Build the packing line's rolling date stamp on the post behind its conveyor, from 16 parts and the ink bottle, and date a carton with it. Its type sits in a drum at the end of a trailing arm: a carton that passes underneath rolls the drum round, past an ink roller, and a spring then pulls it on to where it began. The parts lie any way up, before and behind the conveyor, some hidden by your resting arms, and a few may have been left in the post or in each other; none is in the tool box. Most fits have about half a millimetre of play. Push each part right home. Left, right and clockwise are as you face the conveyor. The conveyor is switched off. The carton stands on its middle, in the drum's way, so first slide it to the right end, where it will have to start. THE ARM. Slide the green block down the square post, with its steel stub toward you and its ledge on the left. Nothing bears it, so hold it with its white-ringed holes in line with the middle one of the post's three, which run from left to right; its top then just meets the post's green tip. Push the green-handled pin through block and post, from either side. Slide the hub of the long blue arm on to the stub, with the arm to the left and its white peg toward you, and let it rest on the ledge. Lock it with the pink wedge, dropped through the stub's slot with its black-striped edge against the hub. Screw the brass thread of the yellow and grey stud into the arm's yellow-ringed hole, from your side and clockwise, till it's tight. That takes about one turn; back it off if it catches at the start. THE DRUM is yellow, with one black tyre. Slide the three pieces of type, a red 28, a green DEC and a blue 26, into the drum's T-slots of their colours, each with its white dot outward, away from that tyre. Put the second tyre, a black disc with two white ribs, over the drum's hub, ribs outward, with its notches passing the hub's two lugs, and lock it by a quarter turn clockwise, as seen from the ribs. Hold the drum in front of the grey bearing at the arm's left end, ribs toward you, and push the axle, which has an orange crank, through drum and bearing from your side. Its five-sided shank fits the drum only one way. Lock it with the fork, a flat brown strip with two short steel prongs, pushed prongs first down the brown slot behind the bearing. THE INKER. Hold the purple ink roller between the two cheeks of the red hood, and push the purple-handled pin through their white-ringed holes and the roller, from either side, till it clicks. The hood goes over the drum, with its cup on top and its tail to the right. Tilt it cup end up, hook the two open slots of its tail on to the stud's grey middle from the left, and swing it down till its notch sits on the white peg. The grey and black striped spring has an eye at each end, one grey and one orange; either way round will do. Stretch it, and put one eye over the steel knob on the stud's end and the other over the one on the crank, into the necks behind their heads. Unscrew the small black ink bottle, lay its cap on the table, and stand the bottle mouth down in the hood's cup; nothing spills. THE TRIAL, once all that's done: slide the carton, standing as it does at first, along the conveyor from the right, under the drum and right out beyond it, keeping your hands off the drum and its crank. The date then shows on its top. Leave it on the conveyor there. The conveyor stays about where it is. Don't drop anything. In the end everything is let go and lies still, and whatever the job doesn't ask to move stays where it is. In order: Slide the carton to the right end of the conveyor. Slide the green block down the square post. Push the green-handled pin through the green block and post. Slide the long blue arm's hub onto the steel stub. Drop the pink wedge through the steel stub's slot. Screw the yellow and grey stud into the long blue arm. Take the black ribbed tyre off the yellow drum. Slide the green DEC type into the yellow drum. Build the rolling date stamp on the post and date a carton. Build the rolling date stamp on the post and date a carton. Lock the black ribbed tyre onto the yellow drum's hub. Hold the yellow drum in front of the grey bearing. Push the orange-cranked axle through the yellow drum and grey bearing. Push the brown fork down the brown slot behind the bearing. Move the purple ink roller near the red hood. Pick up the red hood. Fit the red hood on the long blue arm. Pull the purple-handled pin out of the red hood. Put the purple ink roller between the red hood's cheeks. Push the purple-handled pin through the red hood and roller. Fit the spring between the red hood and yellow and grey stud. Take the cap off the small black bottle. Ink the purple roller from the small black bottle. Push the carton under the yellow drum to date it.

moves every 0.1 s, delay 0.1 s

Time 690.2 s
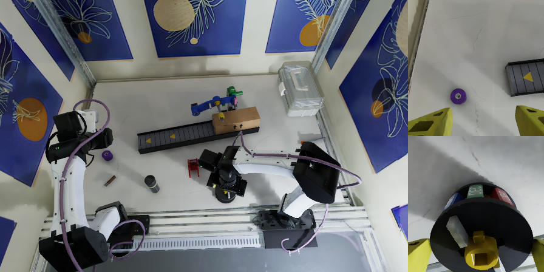C557 R515724331499600500594500466084 L400680368492573568599500512050

R499499500500518500490
R500499500499511500490
R500499500499507500490
R500499500500506500490
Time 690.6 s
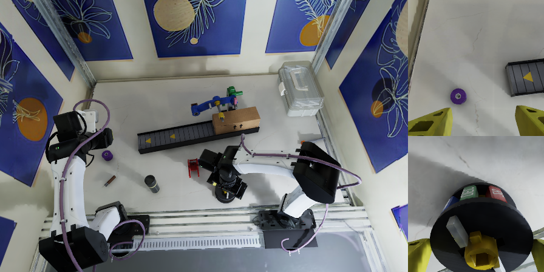C557 R515724331499600500588500452084 L400680368492573568599500512050

R500499500500505500490
R500488500500504500490 L509494498504506503540
R500477500500504500490 L518488496508513506540
R500466509504499503490 L525483495512518509524
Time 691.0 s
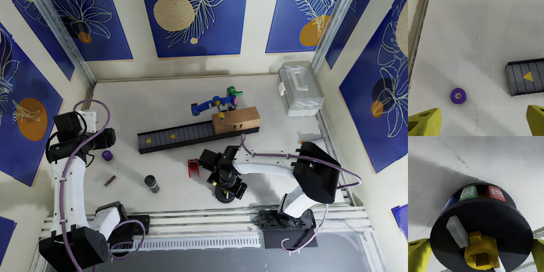C557 R515723331499600500587500450084 L400680367492573568599500511079

R499456519508493505490 L528478495516522511500
R500462518508493505490 L522481500514517508500
R500461522512488507490 L523481502515519508500
R500463525515485507490 L526480504516521509500
